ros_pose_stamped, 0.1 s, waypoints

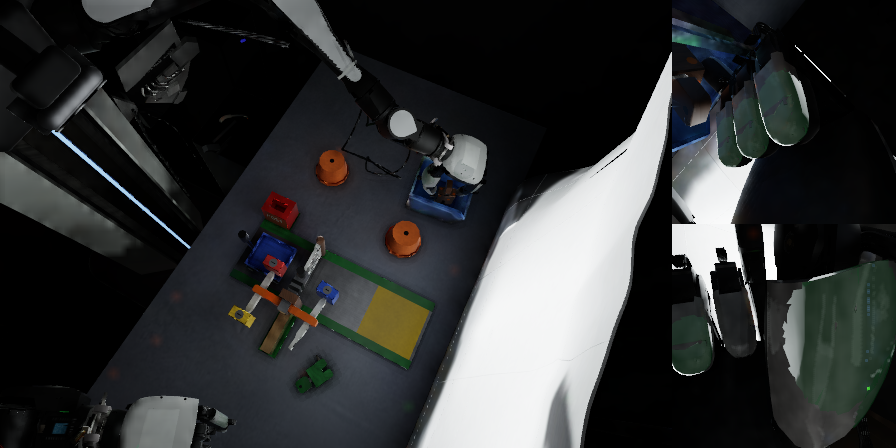R 425 -265 174, 10 42 -90, -91 -34 -25, 41, tips 34 104 73, 35 39 80, 22 75 8, 38 73 -4, 53 71 -16. L 594 370 43, 17 -37 -91, 93 38 2, 44, tips 26 -108 80, 26 -38 83, 19 -74 16, 36 -73 4, 52 -73 -8. Camera 571 -108 850, -18 32 -93, 87 49 0
right_pose: {position: {x: 0.4245, y: -0.2648, z: 0.1739}, orientation: {x: -0.814, y: 0.538, z: 0.076, w: 0.207}}
right_gripper: {position: 0.0414}
right_thumb: {thumb_x: 0.0337, thumb_y: 0.1044, thumb_z: 0.0733}
right_index: {index_x: 0.0346, index_y: 0.0387, index_z: 0.0796}
right_middle: {middle_x: 0.0218, middle_y: 0.0750, middle_z: 0.0083}
right_ring: {ring_x: 0.0381, ring_y: 0.0727, ring_z: -0.0043}
right_little: {little_x: 0.0533, little_y: 0.0707, little_z: -0.0162}
left_pose: {position: {x: 0.5939, y: 0.3697, z: 0.0427}, orientation: {x: 0.548, y: 0.810, z: -0.106, w: 0.179}}
left_gripper: {position: 0.0444}
left_thumb: {thumb_x: 0.0258, thumb_y: -0.1082, thumb_z: 0.0802}
left_index: {index_x: 0.0257, index_y: -0.0381, index_z: 0.0829}
left_middle: {middle_x: 0.0190, middle_y: -0.0737, middle_z: 0.0160}
left_ring: {ring_x: 0.0355, ring_y: -0.0733, ring_z: 0.0042}
left_little: {little_x: 0.0516, little_y: -0.0731, little_z: -0.0076}

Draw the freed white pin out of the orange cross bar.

right_pose: {position: {x: 0.4319, y: -0.2213, z: 0.1705}, orientation: {x: -0.856, y: 0.471, z: 0.105, w: 0.184}}
right_gripper: {position: 0.0380}
right_thumb: {thumb_x: 0.0337, thumb_y: 0.1046, thumb_z: 0.0733}
right_index: {index_x: 0.0346, index_y: 0.0385, index_z: 0.0796}
left_pose: {position: {x: 0.5882, y: 0.3765, z: 0.0984}, orientation: {x: 0.585, y: 0.789, z: -0.089, w: 0.166}}
left_gripper: {position: 0.0514}
left_thumb: {thumb_x: 0.0260, thumb_y: -0.1072, thumb_z: 0.0801}
left_index: {index_x: 0.0258, index_y: -0.0387, index_z: 0.0827}
